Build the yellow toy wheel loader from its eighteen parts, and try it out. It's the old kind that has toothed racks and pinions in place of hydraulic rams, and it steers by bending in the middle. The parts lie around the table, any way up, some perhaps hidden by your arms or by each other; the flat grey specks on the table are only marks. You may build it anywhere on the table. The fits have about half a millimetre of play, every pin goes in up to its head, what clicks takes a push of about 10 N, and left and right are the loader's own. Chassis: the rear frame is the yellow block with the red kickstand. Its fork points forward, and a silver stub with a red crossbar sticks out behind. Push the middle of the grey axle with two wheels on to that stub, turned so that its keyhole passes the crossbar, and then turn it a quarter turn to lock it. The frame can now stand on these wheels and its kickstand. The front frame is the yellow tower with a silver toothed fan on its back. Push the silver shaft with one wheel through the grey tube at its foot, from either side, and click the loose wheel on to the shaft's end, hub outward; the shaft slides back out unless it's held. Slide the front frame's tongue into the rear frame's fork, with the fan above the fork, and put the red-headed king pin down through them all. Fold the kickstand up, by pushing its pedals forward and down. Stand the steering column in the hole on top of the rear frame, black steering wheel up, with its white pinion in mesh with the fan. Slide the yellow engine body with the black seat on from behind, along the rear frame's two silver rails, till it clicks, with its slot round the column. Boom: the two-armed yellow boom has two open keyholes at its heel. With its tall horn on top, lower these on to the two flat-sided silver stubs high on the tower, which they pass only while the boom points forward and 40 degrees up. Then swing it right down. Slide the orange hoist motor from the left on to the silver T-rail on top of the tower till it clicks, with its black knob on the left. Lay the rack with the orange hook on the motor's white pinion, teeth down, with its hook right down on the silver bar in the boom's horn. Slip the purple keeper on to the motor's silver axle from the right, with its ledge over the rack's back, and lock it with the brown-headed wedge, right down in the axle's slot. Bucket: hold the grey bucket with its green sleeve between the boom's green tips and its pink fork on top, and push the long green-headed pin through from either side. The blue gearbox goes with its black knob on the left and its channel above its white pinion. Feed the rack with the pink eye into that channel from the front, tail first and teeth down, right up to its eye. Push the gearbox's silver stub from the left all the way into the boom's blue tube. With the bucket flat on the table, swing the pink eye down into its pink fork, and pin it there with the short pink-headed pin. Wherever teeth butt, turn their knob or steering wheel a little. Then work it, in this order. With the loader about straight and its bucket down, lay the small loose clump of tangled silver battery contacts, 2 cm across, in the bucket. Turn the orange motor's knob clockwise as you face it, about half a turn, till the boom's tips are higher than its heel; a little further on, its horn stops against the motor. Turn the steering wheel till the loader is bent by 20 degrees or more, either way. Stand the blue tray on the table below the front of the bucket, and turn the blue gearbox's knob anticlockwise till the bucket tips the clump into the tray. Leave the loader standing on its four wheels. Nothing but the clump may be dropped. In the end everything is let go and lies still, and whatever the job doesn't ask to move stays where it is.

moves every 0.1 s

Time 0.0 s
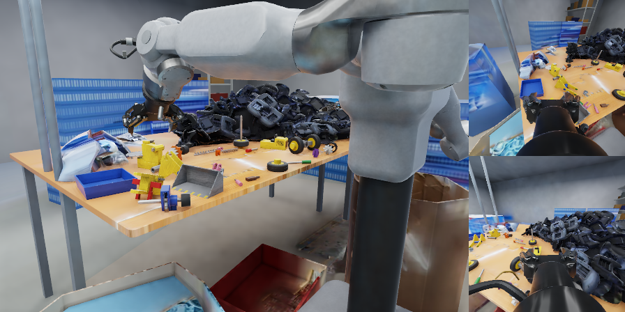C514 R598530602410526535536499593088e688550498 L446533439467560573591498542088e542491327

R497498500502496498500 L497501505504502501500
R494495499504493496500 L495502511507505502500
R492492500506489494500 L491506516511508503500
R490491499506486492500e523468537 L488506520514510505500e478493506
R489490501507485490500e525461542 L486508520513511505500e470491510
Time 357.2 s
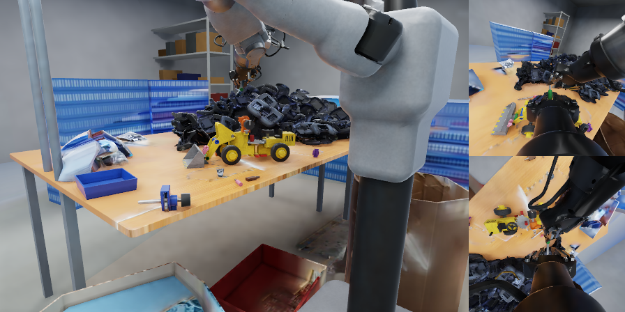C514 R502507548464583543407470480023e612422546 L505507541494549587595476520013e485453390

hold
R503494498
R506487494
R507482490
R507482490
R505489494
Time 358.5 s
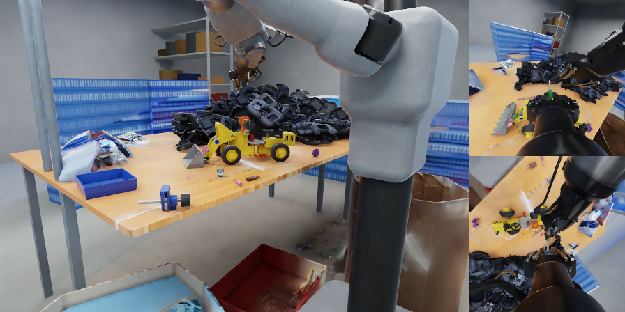C514 R505499544462582542408468478023e617420545 L505507541494549587595476520013e485453390

R496486507493490511500
R492492521494492510500
R487500526496492506500
R489502524497495504500
R488505527500494503477 L496490493
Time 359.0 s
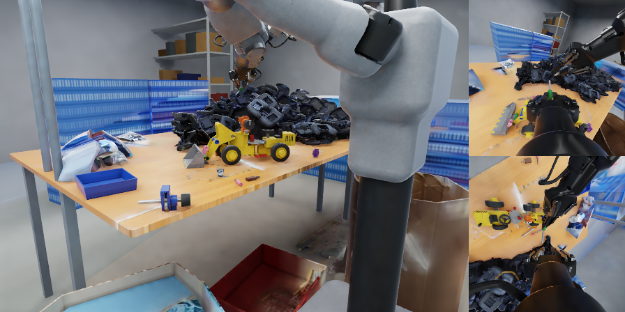C514 R500496554446579529417455468018e629428555 L504507541494549587595476521013e485454389

R485509527502489503477 L492480487
R492509522501494502486 L495482491
R494509516502494502500 L492495485500500503490
R490510512504489502500 L487507475499500505490
R493514516503490501500e503518512 L486509473499500504490
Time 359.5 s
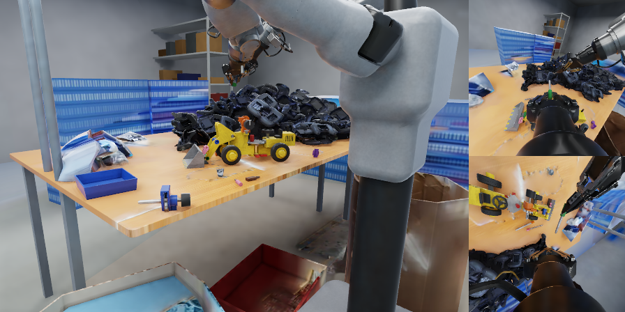C514 R495500563438575523426454451000e630434559 L498503532490549587596481522013e488456379

R492515515503490502500e503520512 L490517477497500508490
R489516513504488502500 L490525479496500513490
R492515510503490501500 L496525483496501511490
R493516510503490501500 L496528484496500510490
R491518510504489502500 L494531484496500512490
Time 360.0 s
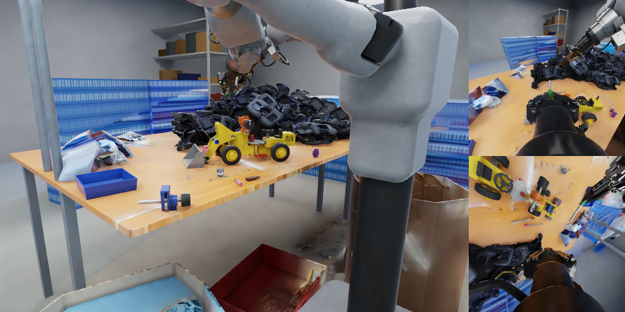C514 R490508568432572514440456433000e631441563 L491513523479550584597503523013e490460372

R493519510503490501500 L496533484496500511490
R493519508502490501500 L496534485496500510490
R491520507503488501500 L496536485495500511490
R492522507503489501500e495519508 L497536486495500510490
R490524505503488501500e493521508 L498535487496500510490
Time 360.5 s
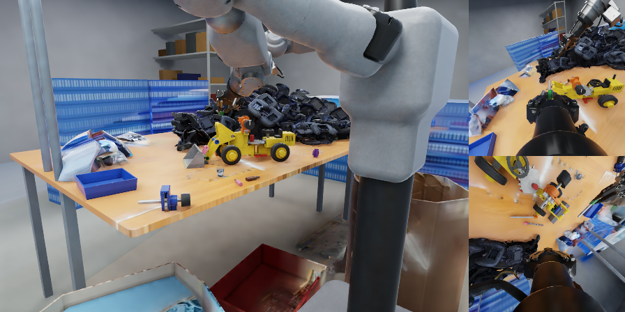C514 R486518570428570503457460419000e628448566 L486528516467548581594525523013e489464372

R488527503502486502500 L498538488496500511490
R492520504501491501500 L502529491496501506490
R493522502501491502500 L501530491496501506490e494509508
R488526498502486503500 L496531491497500510490e492512513
R494523500501491501500 L500528492497500505490
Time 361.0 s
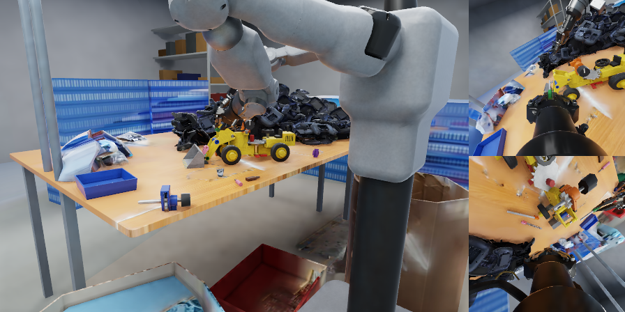C514 R482530570427567489478461411000e623457569 L484541512459546579588541522013e486468377

R493521500501492502500 L500528493497500506490
R489524496501487504500 L496531494497500510490
R492525498500490502500 L500532493496500507490
R492524499500491503500 L499530494496500507490
R488526494501487505500 L497531495497500509490
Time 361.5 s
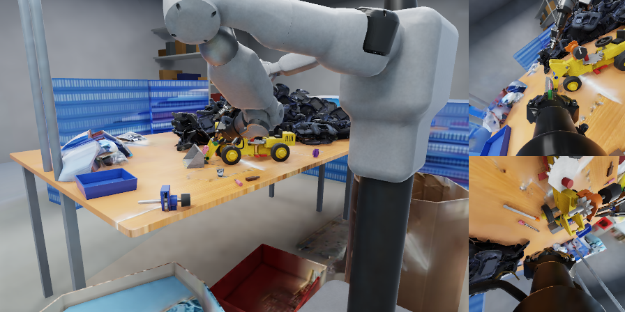C514 R477540567426562475499462408000e616464569 L481553509451541577580556522013e482472386

R493527495500491502500 L499528494497500506490
R492524496500491504500 L499527495496500506490
R488525492500486507500 L497527498497500509490
R493525494500491504500 L499524498497501506490
R493522497500492505500 L499523500496501507490
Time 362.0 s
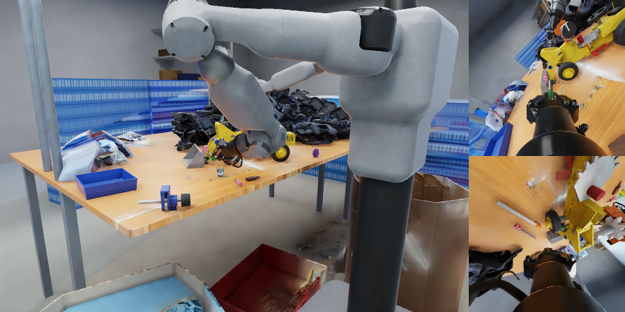C514 R474553562428557461518462409000e606473568 L480564508446538575573565519013e479478396

R491518492500489507500 L496521503497500510490
R493521493500492504500 L499521502497500507490
R492514496500493505500 L499513507498500504490
R491510496499493506500 L498505513
R492512496499494505500 L498502515499500502490
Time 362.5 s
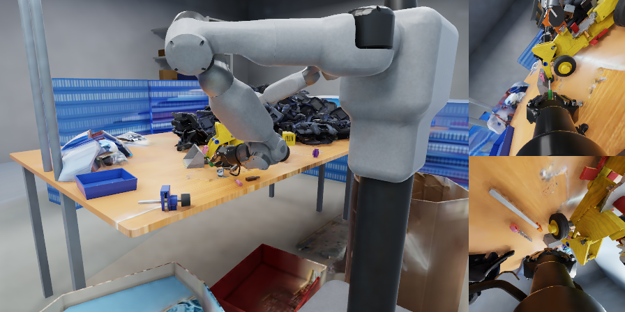C514 R469560557430548447539464415000e596484564 L477570511442534574565574517013e478483407

R494507499500496504500 L498501510
R494503500 L501501505
R493502498 L501501502
R493503495 L502501501
R494503495
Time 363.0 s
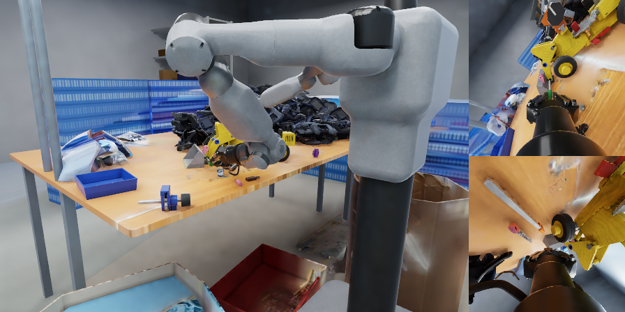C514 R467563556430547446542465416000e592489561 L477570513441534573564575517013e478484409

R494503497
R494502497
R496501498
R498500499
hold
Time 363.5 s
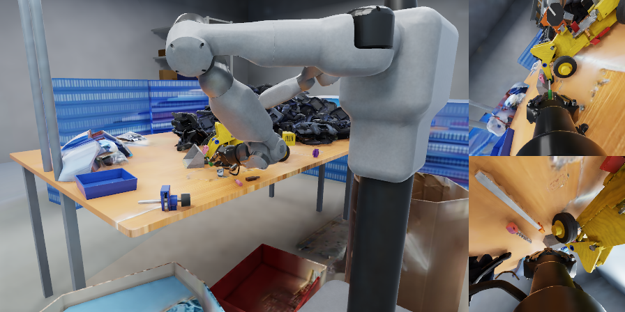C514 R465563555430547446542465416000e590490560 L477570513441534573564575517013e478484409

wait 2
R496502497
R493504494501500499500
R494503495
R495502497
R495503499
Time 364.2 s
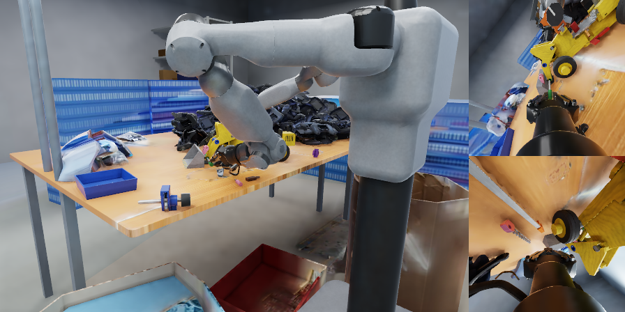C514 R463564553430547446542465416000e588490559 L477570513441534573564575517013e478484409

R495504497
R496505496
R495504497
R495504497
R496503498
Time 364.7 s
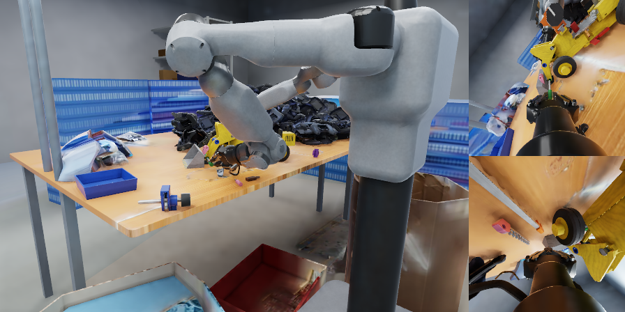C514 R460566551430548446542466416000e586492557 L477570513441534573564575517013e478484409

R498502500
hold
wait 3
L501501500
L502502500499499501490
hold
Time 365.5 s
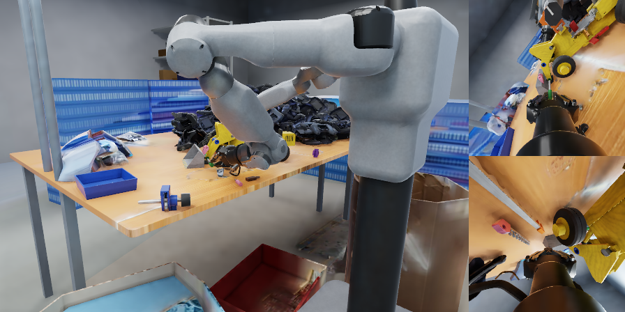C514 R460567551430548446541466416000e585492556 L478571513441534573564575517013e478484410

hold
hold
hold
L499499502
L498500504
L498500505
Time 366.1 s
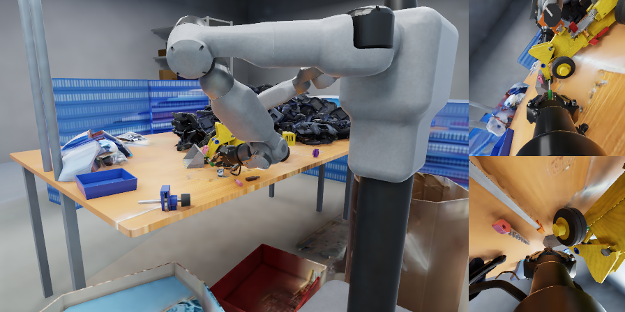C514 R460567551430548446541466416000e585492556 L478571514441534573564575517013e478485411

L497500506
L498500505
L498500505
L498501506
L498501507
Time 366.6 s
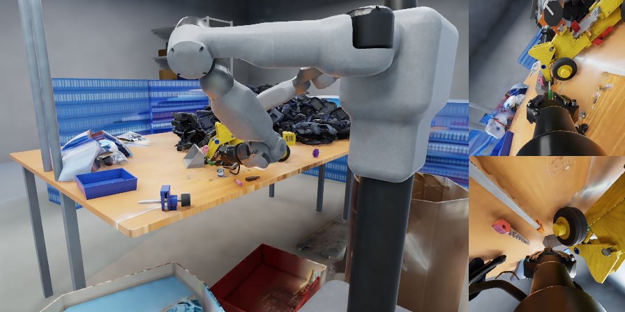C514 R460567551430548446541466416000e585492556 L477570517440534573564575517013e478485412

L499501505
L499501502e500498507
Le500498506
hold
hold
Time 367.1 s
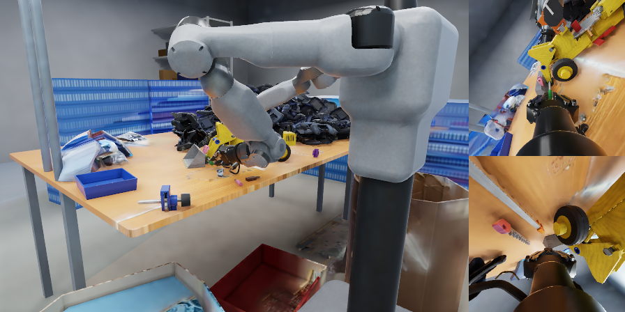C514 R460567551430548446541466416000e585492556 L477570518441534573564575517013e478484415

hold
L498501503
L497500507501500500490
L497499509
L497500509501501501490
L497500510
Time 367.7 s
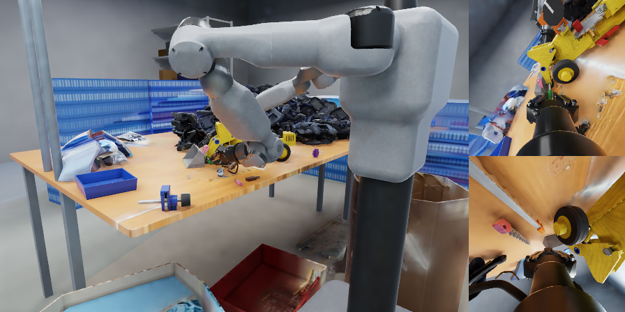C514 R460567551430548447541466416000e585492556 L476571521441533574563576517013e478484417

L497500510
R501500498 L498499511
R501500496 L498498511501501500490
R501499495 L499497511
R501499494 L499495511501502500490e501494509
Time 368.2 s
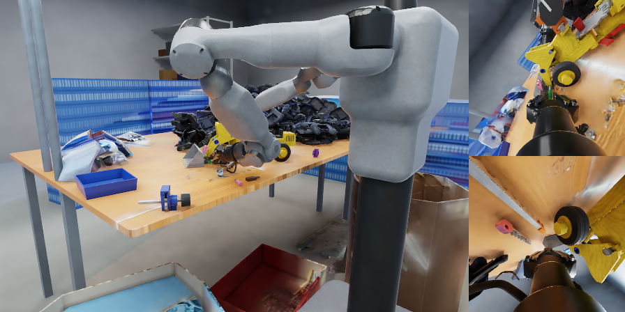C514 R460567552430548448540466415000e586492557 L475571525441533574563575517013e478484419

R501500492 L499493512e501492509
R501500491 L498492512
R501500490 L498492512501499501490
R502500490e504504502 L498492513501498500490
R501500493e504505502 L499494510500498500490
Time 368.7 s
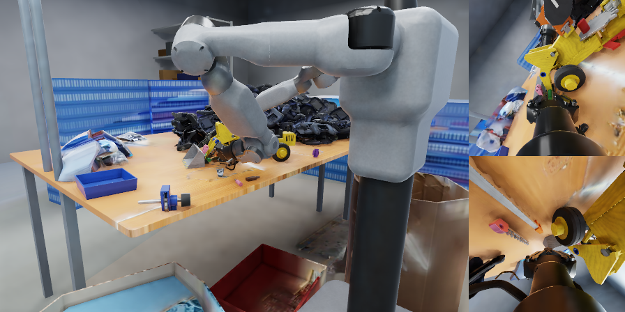C514 R460567550430548447541466415000e587492558 L474570529441534573564575517013e479483423

R501500496 L498494509
R500500496 L497494511
R500501497 L498493511
R500501495 L498493509
R500501492 L499493506
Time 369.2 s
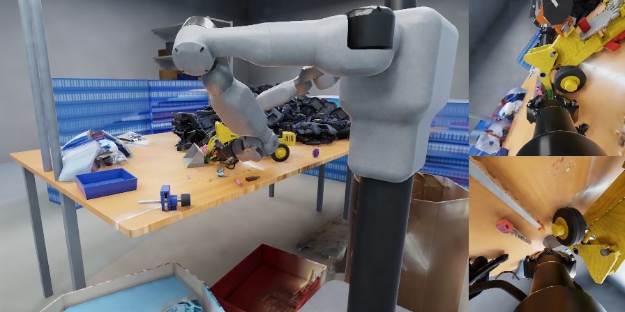C514 R460566552429548448540467415000e587493558 L473570531440535572564575516013e479483424

R500501492 L499493505
R501501492 L499493505
R501501492 L499493505
R501501491 L499493505
R501501491 L499493505
R501501492 L499493505
R500501494 L500494504
R500501496 L500494502
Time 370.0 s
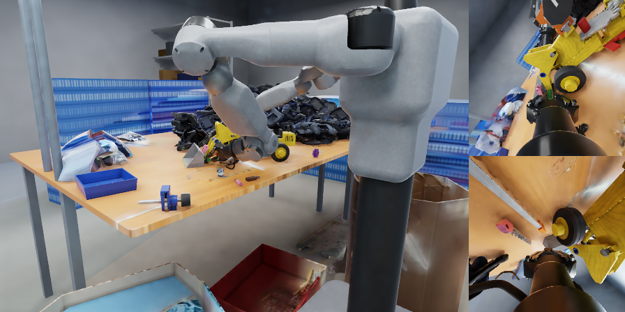C514 R460566552430548448540466415000e587493557 L473570531440535572564575516013e479483424

R500501496 L500494502
R500501496 L500494503
R500501496 L500495503
R500501496 L500495503
R501501496 L500495503
R501501496 L500495503
R501501496 L500495503
R501501496 L500495503
R501501496 L500495502
R501501496 L500495502
R500501498 L500496502
